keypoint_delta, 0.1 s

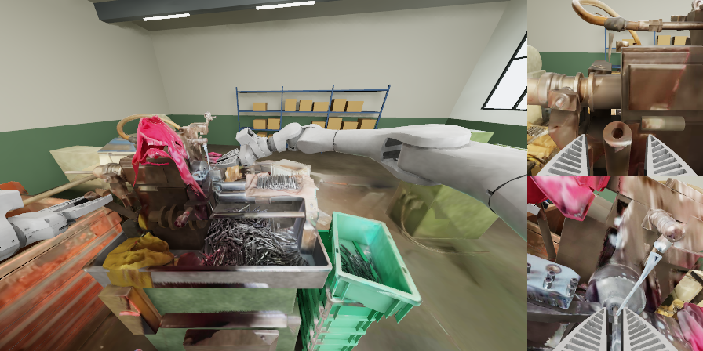R -195 239 604, -91 38 18, 1 -42 91, 13. L -549 286 401, 0 18 98, 100 0 0, 58. Base. Camera 359, 0 45 89, 100 0 0

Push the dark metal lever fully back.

R500500500500502496500498504 L501498508504499499495499500 B500500500
